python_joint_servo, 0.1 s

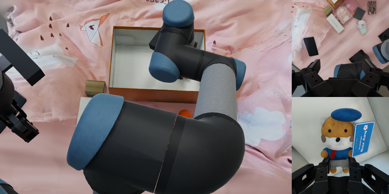R joints -193 -67 112 -132 -99 -73, 539 -174 49, -8 -15 -99, 87 -49 0, 32. L joints -213 -125 97 -62 -89 8, 242 157 462, 0 0 -100, -65 -76 -1, 85. Camera 83 -93 1071, 33 3 -94, 8 -100 0
right.servo_j([-3.367, -1.175, 1.953, -2.299, -1.735, -1.270])
right.gripper.move(0.032)
left.servo_j([-3.719, -2.188, 1.700, -1.082, -1.562, 0.138])
left.gripper.move(0.085)

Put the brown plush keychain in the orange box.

right.servo_j([-3.362, -1.128, 1.965, -2.360, -1.735, -1.282])
right.gripper.move(0.061)
